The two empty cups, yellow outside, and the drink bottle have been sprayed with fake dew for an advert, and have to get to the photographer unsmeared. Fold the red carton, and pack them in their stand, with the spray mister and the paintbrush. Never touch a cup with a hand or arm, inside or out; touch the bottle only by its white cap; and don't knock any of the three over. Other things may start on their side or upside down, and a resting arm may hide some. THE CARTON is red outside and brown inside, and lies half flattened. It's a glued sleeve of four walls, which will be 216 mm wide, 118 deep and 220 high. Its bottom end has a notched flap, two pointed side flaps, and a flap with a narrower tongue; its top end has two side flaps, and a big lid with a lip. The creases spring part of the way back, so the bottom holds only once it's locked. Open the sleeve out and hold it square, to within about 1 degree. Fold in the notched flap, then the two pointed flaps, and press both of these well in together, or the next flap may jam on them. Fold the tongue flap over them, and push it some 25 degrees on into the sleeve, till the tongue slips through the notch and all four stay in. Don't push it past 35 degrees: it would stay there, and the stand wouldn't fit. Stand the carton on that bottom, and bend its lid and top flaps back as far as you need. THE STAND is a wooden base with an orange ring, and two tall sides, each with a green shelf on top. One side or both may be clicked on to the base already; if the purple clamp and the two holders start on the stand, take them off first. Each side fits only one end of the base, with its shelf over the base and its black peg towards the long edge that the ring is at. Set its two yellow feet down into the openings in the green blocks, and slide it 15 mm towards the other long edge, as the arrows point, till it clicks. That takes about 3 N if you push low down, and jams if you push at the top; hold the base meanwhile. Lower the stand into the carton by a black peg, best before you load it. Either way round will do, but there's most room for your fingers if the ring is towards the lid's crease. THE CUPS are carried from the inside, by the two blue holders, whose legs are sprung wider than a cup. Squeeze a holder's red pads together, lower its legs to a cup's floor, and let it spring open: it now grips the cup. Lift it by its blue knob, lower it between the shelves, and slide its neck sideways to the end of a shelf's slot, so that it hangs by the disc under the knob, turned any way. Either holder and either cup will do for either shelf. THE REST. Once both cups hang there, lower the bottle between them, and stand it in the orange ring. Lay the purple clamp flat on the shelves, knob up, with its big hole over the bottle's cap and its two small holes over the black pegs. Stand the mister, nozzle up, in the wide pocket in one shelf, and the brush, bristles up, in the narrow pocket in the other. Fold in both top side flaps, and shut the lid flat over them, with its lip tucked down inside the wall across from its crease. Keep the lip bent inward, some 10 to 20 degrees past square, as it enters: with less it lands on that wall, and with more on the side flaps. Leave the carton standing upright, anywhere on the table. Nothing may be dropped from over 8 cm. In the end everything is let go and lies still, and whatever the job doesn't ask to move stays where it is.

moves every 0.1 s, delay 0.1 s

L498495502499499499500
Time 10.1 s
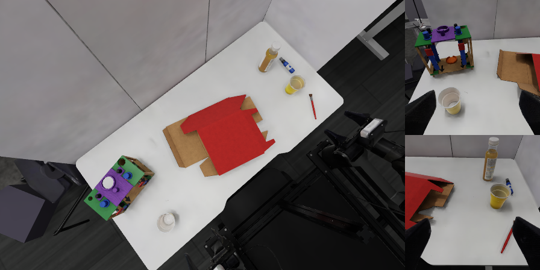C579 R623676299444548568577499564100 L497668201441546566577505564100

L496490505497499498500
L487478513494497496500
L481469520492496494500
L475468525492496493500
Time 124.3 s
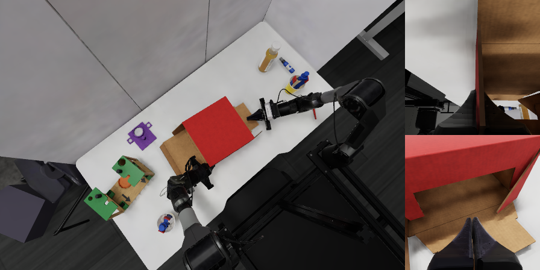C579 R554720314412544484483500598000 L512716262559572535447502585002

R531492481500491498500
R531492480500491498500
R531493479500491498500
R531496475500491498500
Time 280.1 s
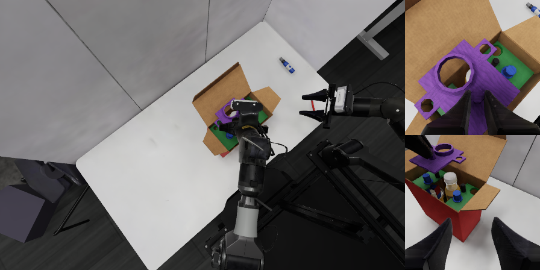C579 R585659310415549522525499597047 L533663298503585553600501493015

L509509505499500500490
L507507504
L503503503
L502502503
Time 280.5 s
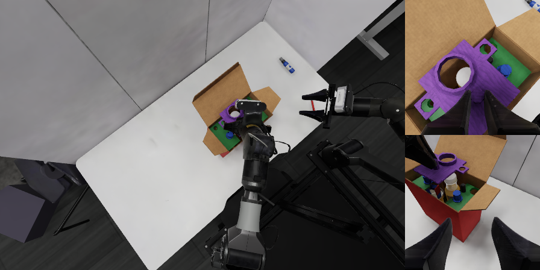C579 R585659310415549522525499597047 L536667298504586551600500492015

L503503503
L504504503500500500490
L504505503
L503503503
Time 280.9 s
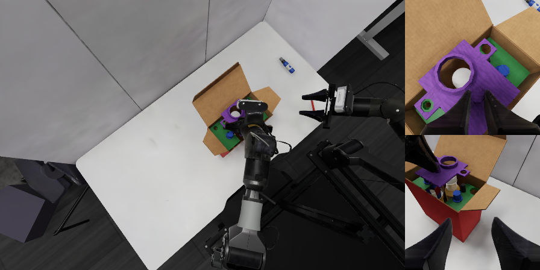C579 R585659310415549522525499597047 L538668299504586551600500491016

L502500502
L500499502
L499498502
L499498501
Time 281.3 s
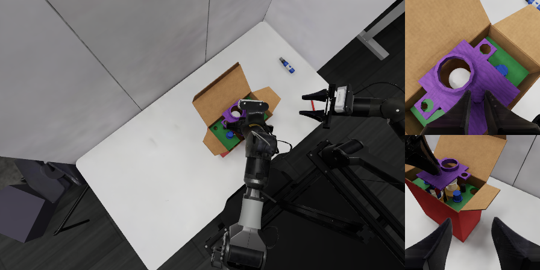C579 R585659310415549522525499597047 L539669299504586551600500491016

L498498501
L498498501
L499498501
L499498501
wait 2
L500501500
L500504499
L500507498
L501509496
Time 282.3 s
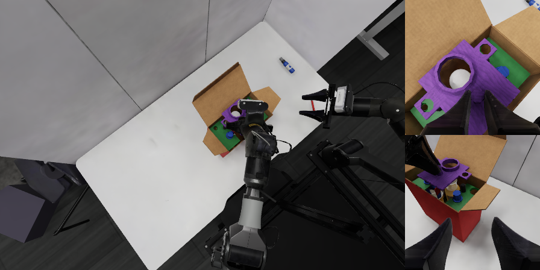C579 R585659310415549522525499597047 L539670300504586551600500492016

L501507496500501500490
L501505496
L501505496
L501507495
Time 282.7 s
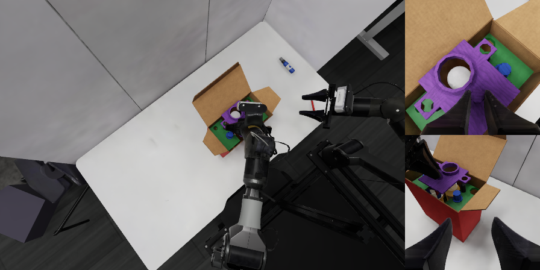C579 R585659310415549522525499597047 L539673299504586551600500492016

L501506495
L501505496
L500505496
L500504496
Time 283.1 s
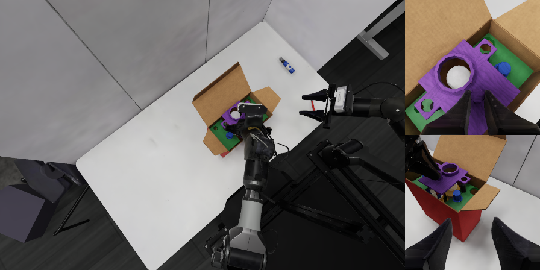C579 R585659310415549522525499597047 L539673299504585552600501491016

L500504496
L500504496
L500504497
L500503498
L500502498
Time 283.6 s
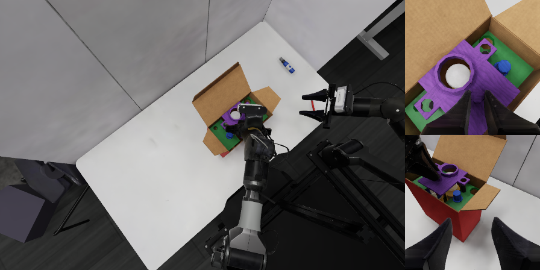C579 R585659310415549522525499597047 L539674298504585552600501491016

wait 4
L500502500500500501490
L501505499
L501509499
L501511501
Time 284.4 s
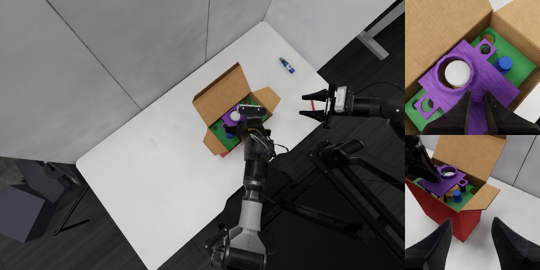C579 R585659310415549522525499597047 L539676297504586550600501491016

L501507502
L501507501
L500508501
L500508501
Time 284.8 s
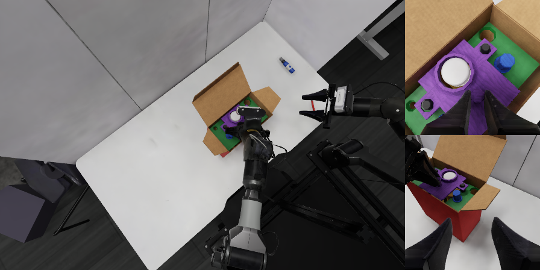C579 R585659310415549522525499597047 L539679297504586550600501491016

L500506501
L500506501
L500507501
L500507501
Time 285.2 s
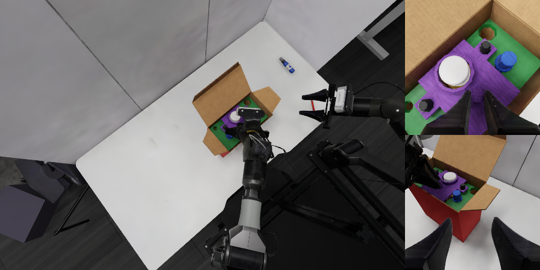C579 R585659310415549522525499597047 L539681297504586551600501491016

L500505501
L500503501
L500502501
hold
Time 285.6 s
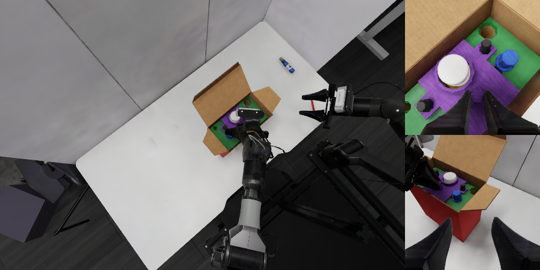C579 R585659310415549522525499597047 L539682297504586551600501491016

hold
hold
hold
hold
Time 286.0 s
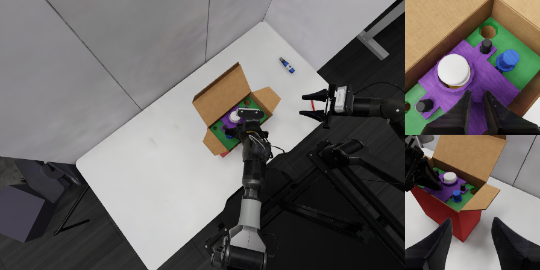C579 R585659310415549522525499597047 L539682297504586551600501491016

L500502501
L500503501
L500502501
hold
L500502500500501500514
L500502500500501500508
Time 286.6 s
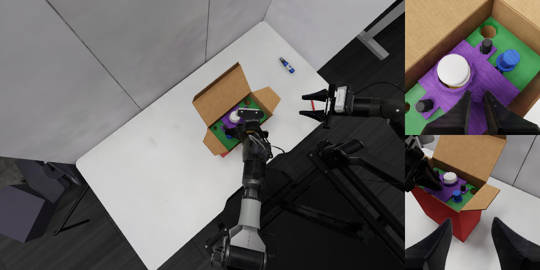C579 R585659310415549522525499597047 L539682298504586551600501491016

L500502500500501500505
hold
hold
hold
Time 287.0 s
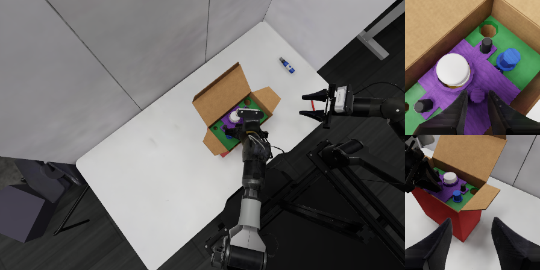C579 R585659310415549522525499597047 L539683298504586551600501491024

hold
hold
hold
hold
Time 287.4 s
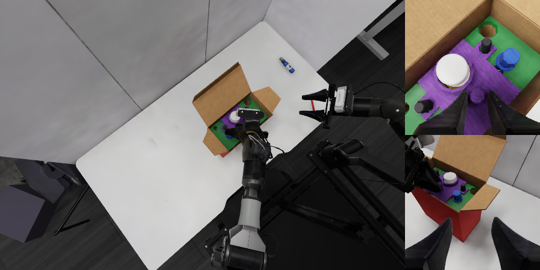C579 R585659310415549522525499597047 L539683298504586551599502490024

R501503507499502498500 L500495499
R501506515498504497500 L500490498
R503511527497507496500 L500482496499499500500
R505515537496510494500 L499475494
R506516539497511494500 L498473493
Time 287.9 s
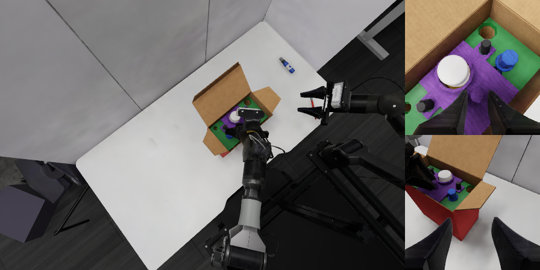C579 R584661313417551522527501596047 L539682298504586551599501490024

R507518540497511494500 L499472492
R509519541497511494500 L499472491
R510520542497512493500 L500471490
R508514530498509495500 L501478492
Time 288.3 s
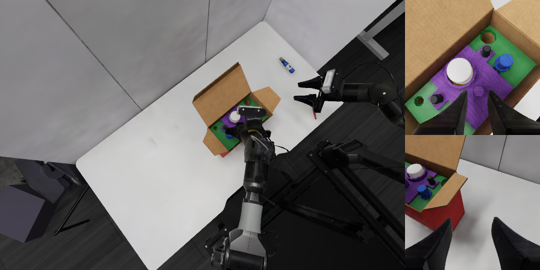C579 R586667325423557528537504593047 L539675296503586550600502491024

R510516529498509495500 L497482489501500499500
R512518532498509495500 L493483486
R514522537497510493500 L489483484501499499500
R511516528498508495500 L490487487
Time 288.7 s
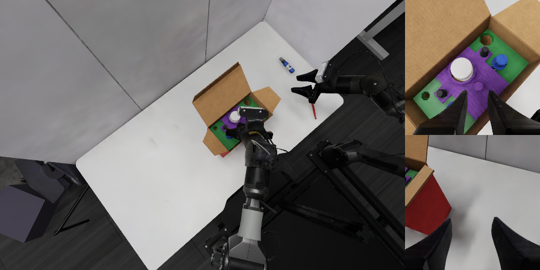C579 R588673335430563532546506588047 L538669294504586552600501491024

R513516527498508495500 L483491482500498499500
R515519529498508495500 L477493477500498498500
R517524534498509493500 L471492473501497497500
R513518525499507495500 L480491481502498498500
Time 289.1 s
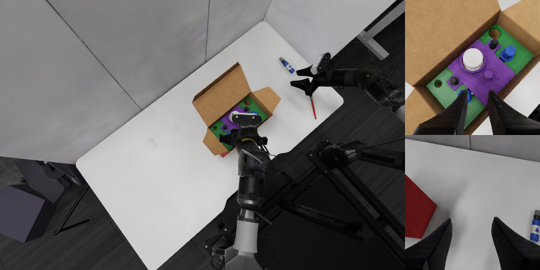C579 R592681346437569535555507583047 L531666288504586551600499493024

R515518524499507495500 L480491481503498498500
R517521527498508495500 L476492477504498498500
R520526531497509493500 L471492472505497498500
R516518523499507495500 L479493480504498499500
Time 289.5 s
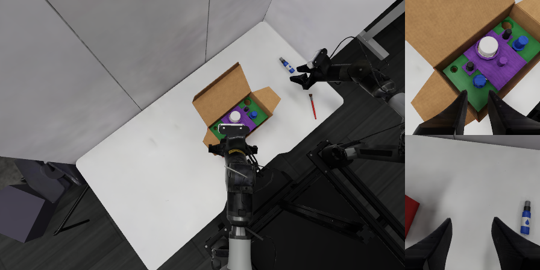C579 R596689354444574537562507578047 L523665281505585553600497496024

R517519522499507495500 L480493479504497499500
R519522524499507494500 L477495475504497499500
R522527527498508493500 L473495470505496498500
R518520520499506495500 L481495479505497499500
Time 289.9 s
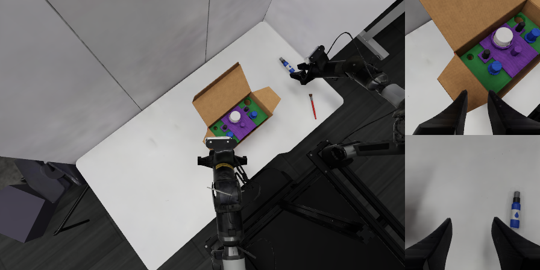C579 R601696361451578538568506573047 L515664273504583556600496500024

R519520519499506495500 L482496478505497499500
R521523520498507495500 L479498474505496500500
R524528524498508494500 L475499469505494500500
R519520518499506495500 L483498478504496500500
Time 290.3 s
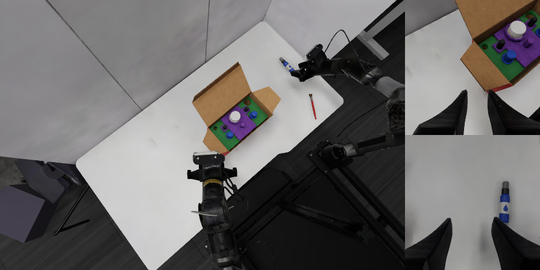C579 R606705367457582539573506568047 L507664264502580560600494505024

R519520516499505495500 L484499477505495500500
R520522516499505495500 L481501473506494501500
R523526517498506494500 L477502467507492501500
R519518513499505496500 L484500477505495501500
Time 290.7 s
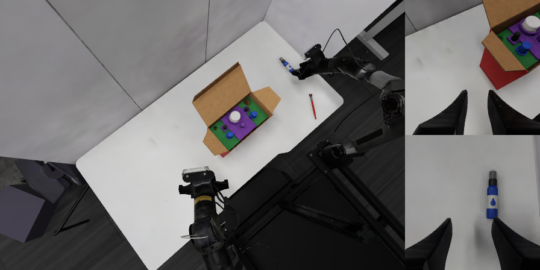C579 R611712371463584538576505564047 L501665257498578563599494511024

R515512510500504497500 L486501477505494502500
R512509508501503497500 L484504472506492502500
R511509508500502497500 L482506468507490503500
R510506506 L487503477506493502500
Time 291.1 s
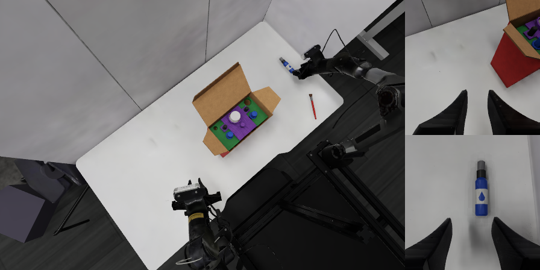C579 R615718374468587538579503561047 L494667246490574567598495521024

R508503505 L490502481505494503500
R505500503 L491502482505494503500
R504499502 L492503482504493503500
R504498502 L493502485504494503500
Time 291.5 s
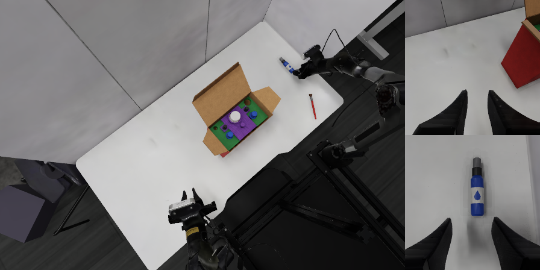C579 R617720375469587537580503560047 L489669238482570569596496529024

R504498502 L495501488504495502500
R504498502 L496501491503497502500
R502498502 L498499495
R501498501 L499499495502498501500
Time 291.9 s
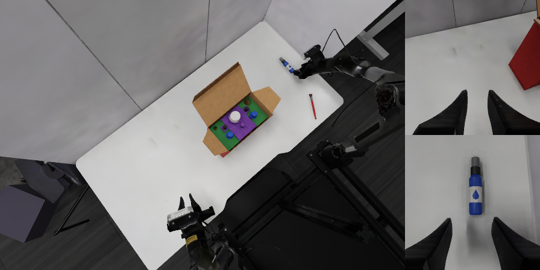C579 R617720375469588537580502560047 L487670234476567570594497534024

L500500494502498501500
L500502493502497501500
L499502493502497501500
L500500495
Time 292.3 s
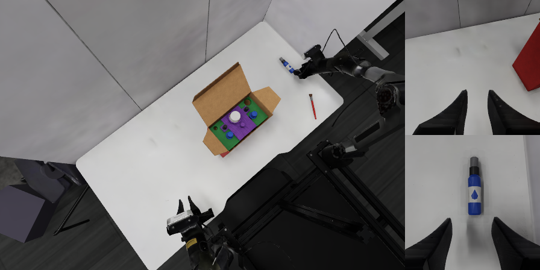C579 R618720375470587538580502560047 L486671232473566570593498537024

L500499498
L501498500
L502498500
L502498500
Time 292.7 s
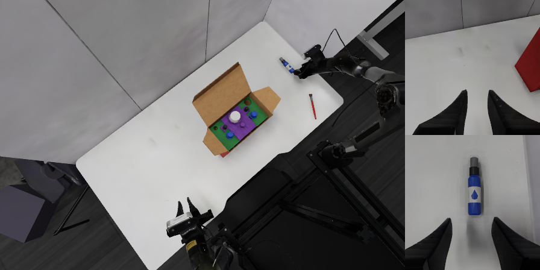C579 R618720375470587538580502560047 L485671231472565571592498539024

L503498500
L503499500
L502500500
L502500500
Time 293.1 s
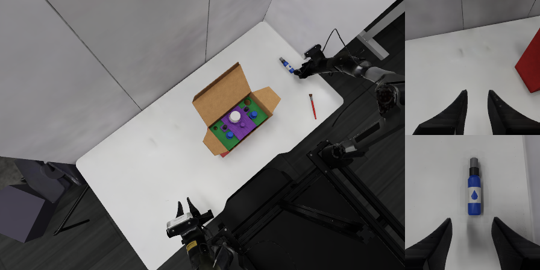C579 R618720376470587538580502560047 L485671231471564571592499539024

hold
hold
hold
hold
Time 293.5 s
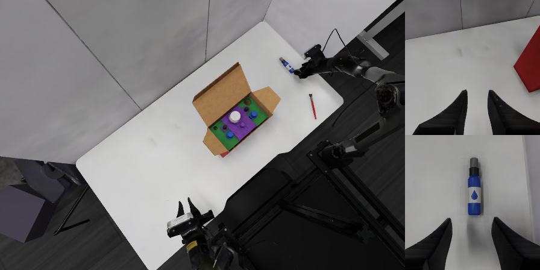C579 R618720376470587538580502560047 L486671231472564571592498538024

R499504502
R498507504501500500500
R496516508
R493523510501500500500
R493520508
R493518507
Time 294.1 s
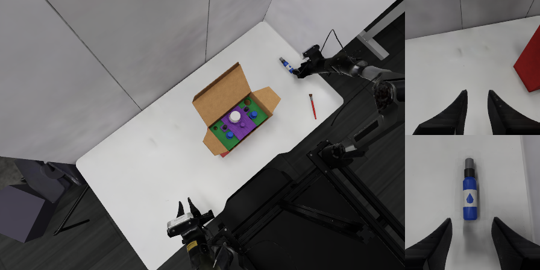C579 R618723378470587540581501559047 L486671231472564571592498538024

R493517507
R493518507
R494515505500499500500
R494512503
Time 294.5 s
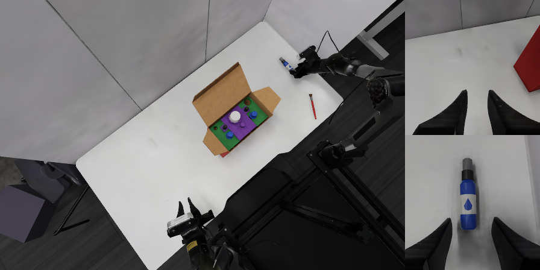C579 R617728380471587541581500559047 L486671231472565571592498538024

R494511503
R493512503
R494512503
R494511502
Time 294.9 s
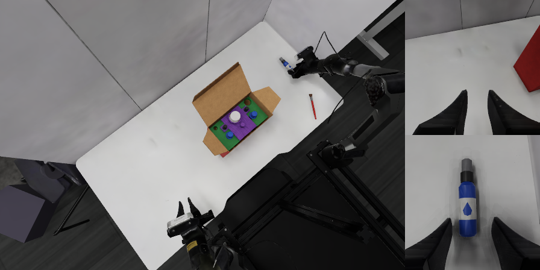C579 R616730382471586541581500558047 L486671231472564571592498538024

R494511502
R495509501
R496507500
R497505499
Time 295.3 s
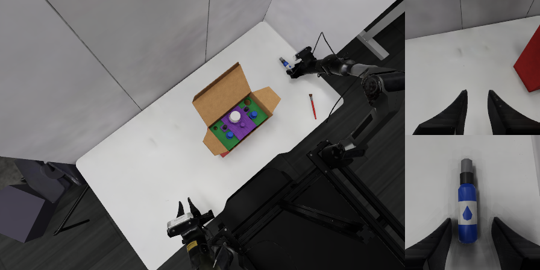C579 R615732383471586541581500558047 L486671231472565571592498538024

R496504499
R497505499
R497504499
R498502499500499500460
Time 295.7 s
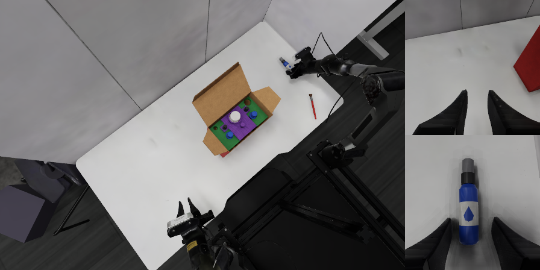C579 R615733383470586541581500559047 L486671231472565571592498538024

R499501499500499500460
R500500500500500500468
R500500500500500500479
R500500500500500500479
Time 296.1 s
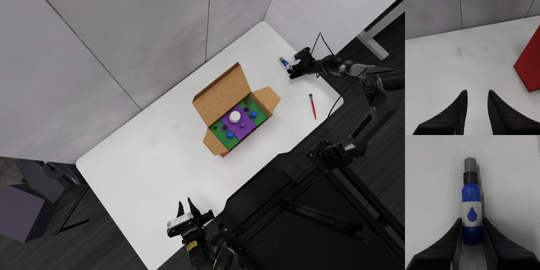C579 R614733383470586540580500560022 L486671231472564571592498538024

R500500500500500500479
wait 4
R500496499 L502499503500500499500
R499491499 L504497505499501497500
R494479496500498502490 L508492510499501495506
R488467492501496503490 L512487514499501493506
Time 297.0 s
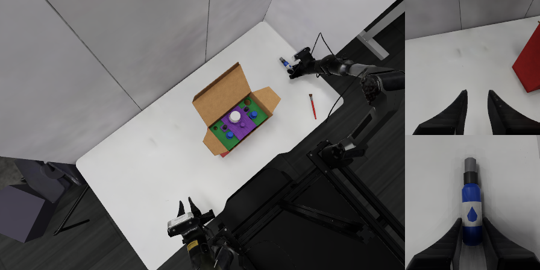C579 R614733382471587540581500559022 L487669232473564571593497538025

R481460487501494504490 L513488516499500492510
R476461482501492505490 L512489516498499491508
R475465478500492506490 L510490515498499492500
R475467475500491506490 L510489515499498493500
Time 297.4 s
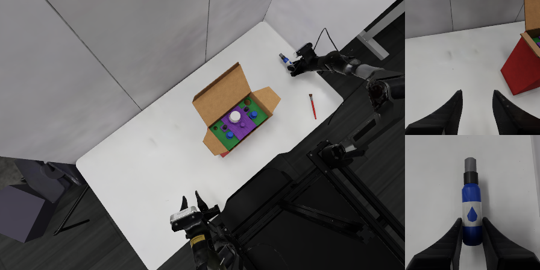C579 R608721380465584541577501564022 L491664237478566572593491537036

R475467475500491506490 L511489516500498494500
R475466475500491507490 L511488517500498494500
R483476481500494505490 L506493512500498496500
R483476480500493505490 L507491513501498496500
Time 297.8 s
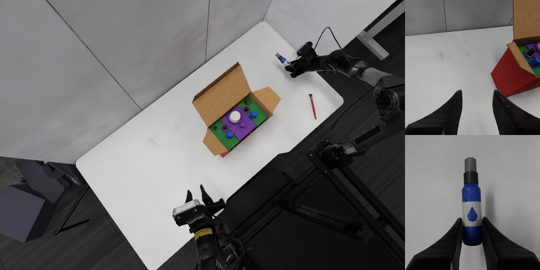C579 R601712375457581539572505570022 L495659241482567572592485537036

R481473478501492505490 L510489515502498496500
R477468475501491507490 L512484518503498495500
R483476480500493505490 L507489513502498497500
R480470475501492507490 L512484517504498496500
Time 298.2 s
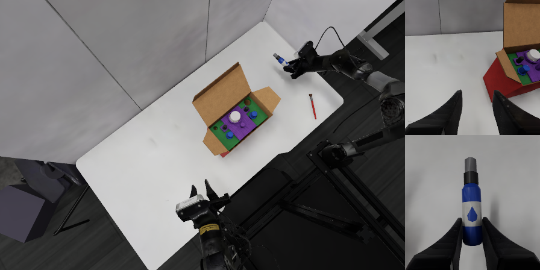C579 R595702369449578537566508575022 L499654246484566573590479539036

R475462468502489508490 L518478522505498494500
R468452461503487510490 L525469527508497492500
R466449457503485511490 L528465528510496491500
R468450455503485512490 L533463527511497489500
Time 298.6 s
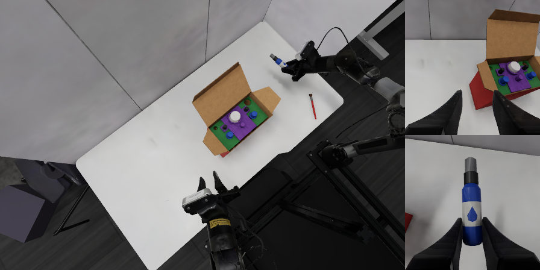C579 R588692362440573534558510581022 L505647251487562577588472538036

R470451454503485512490 L536461526512497488500
R470453451503484512490 L539460524513498486500
R471454450504484512490 L541460521514498485500
R472456447504483512490 L540462517513499484500
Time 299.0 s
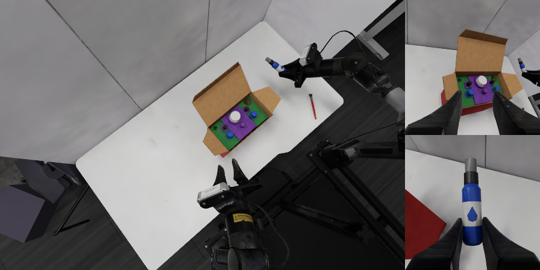C579 R575674347425561526541512590022 L519631260494551586581452534036

R472458445503483512490 L540463515512500484500
R476465449502484510490 L529473510509501489500
R480471454502486509490 L520483507506501493500
R483475458502487508490 L514490506504501496500
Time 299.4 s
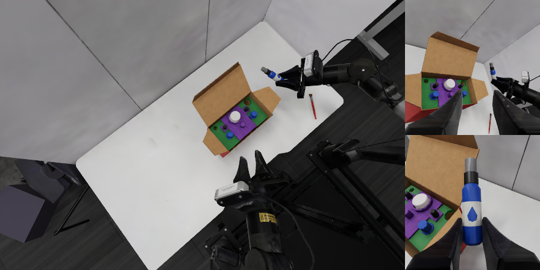C579 R566661332415551514523512596022 L531621264502541591571435528036

R489483470501491506490 L509494505503500498500
R489485469501490506490 L506497505
R488484464501489507490 L504499505
R486481458501487508490 L504500504
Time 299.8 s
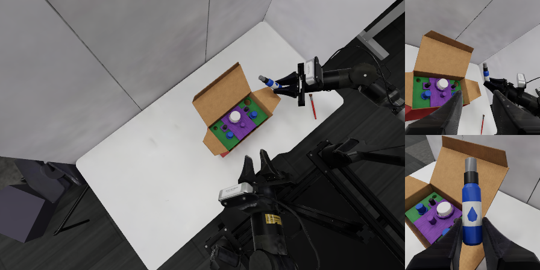C579 R561655323411545506513511599022 L533619264503539592569432526036

R491485468501490506490 L504501504
R491486468501490505490 L503501504
R489485463501489506490 L502501503
R487483457501487507490 L502500502
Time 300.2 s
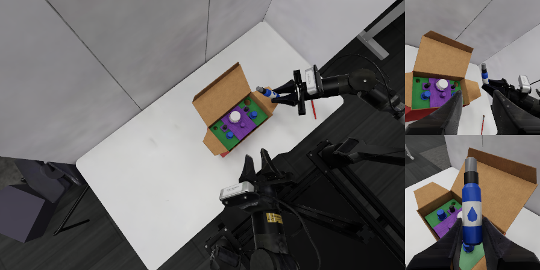C579 R556651312408539497501511599022 L533619265502539592569433527036

R492486469501491506490 L502499502
R492487469501491506490
R491485465501490507490
R489483460501489508490
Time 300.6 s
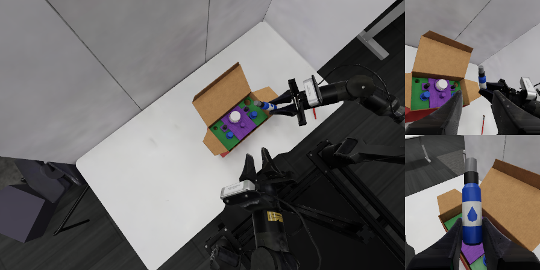C579 R552647301407534485488509599022 L533619265503538592570433526036

R493487471501492506490
R494488475501493506490
R495488476502494506490
R494488476502494506490
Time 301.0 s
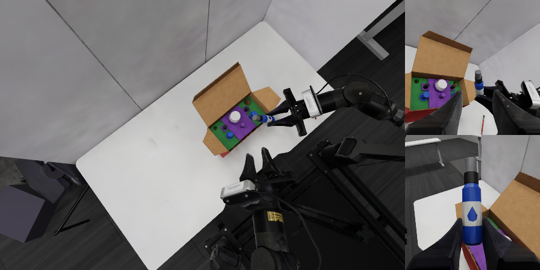C579 R549643291407528476477508597022 L534619265503538592570433526036

R495489479501495505490
R497490483501496505490
R498491487501497504490
R499492490501498504490
